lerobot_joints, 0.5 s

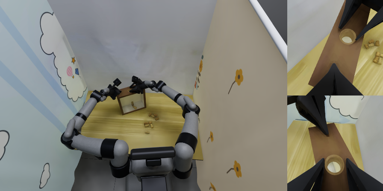R joints -69 20 -67 -67 54 6 -47, 550 106 282, 7 88 -47, 100 -7 1, 37. L joints -57 65 -49 -103 54 31 -34, 531 188 281, 44 -57 -70, -81 -59 -2, 0. Camera -145 33 1277, 54 -2 -84, -6 -100 -2
{"right_j1.pos": -68.9, "right_j2.pos": 20.0, "right_j3.pos": -66.5, "right_j4.pos": -66.8, "right_j5.pos": 54.1, "right_j6.pos": 5.8, "right_j7.pos": -47.1, "right_grip.pos": 41, "left_j1.pos": -56.6, "left_j2.pos": 65.4, "left_j3.pos": -49.1, "left_j4.pos": -103.4, "left_j5.pos": 53.8, "left_j6.pos": 31.3, "left_j7.pos": -34.3, "left_grip.pos": 0}

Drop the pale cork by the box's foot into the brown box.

{"right_j1.pos": -74.0, "right_j2.pos": 20.5, "right_j3.pos": -66.4, "right_j4.pos": -68.4, "right_j5.pos": 55.6, "right_j6.pos": 11.3, "right_j7.pos": -47.8, "right_grip.pos": 42, "left_j1.pos": -58.4, "left_j2.pos": 66.5, "left_j3.pos": -48.7, "left_j4.pos": -103.7, "left_j5.pos": 54.7, "left_j6.pos": 33.6, "left_j7.pos": -36.3, "left_grip.pos": 14}
